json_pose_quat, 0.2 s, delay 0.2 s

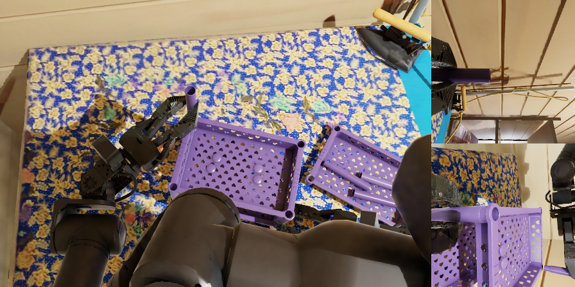R 170 87 115, 2 94 -33, 100 -2 0, 18. L 327 326 272, 85 -52 8, -52 -85 0, 17. Camera -23 197 1030, 34 7 -94, 24 -97 1
{"right": {"position": [0.170, 0.087, 0.115], "rotation": [0.402, -0.583, -0.572, -0.414], "gripper": 0.018}, "left": {"position": [0.327, 0.326, 0.272], "rotation": [0.200, 0.652, -0.183, 0.708], "gripper": 0.017}}

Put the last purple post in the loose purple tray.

{"right": {"rotation": [0.402, -0.584, -0.571, -0.414], "gripper": 0.000}, "left": {"position": [0.326, 0.328, 0.293], "rotation": [0.199, 0.652, -0.183, 0.709], "gripper": 0.000}}
